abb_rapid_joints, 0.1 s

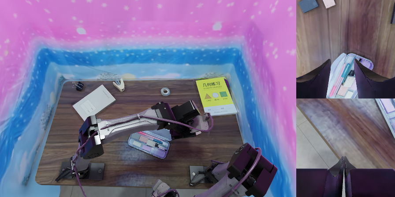R joints 133 86 38 -29 63 72, -64 -42 57, 58 68 -45, 77 -63 5, 0. L joints -69 118 109 -52 8 16, 160 -149 137, 5 -50 -87, -100 -5 -3, 39. Camera -90 -18 891, 49 2 -87, 3 -100 -1
T_ROB_R: MoveAbsJ [132.5,86.1,37.9,-28.7,62.5,72.3], vmax, fine, tool0;
T_ROB_R: g_MoveTo 0.0;
T_ROB_L: MoveAbsJ [-69.2,118.4,109.0,-51.6,7.6,16.3], vmax, fine, tool0;
T_ROB_L: g_MoveTo 38.6;

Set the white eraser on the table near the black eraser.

T_ROB_L: MoveAbsJ [-67.3,103.4,88.6,-50.7,13.5,33.7], vmax, fine, tool0;
T_ROB_L: g_MoveTo 38.4;
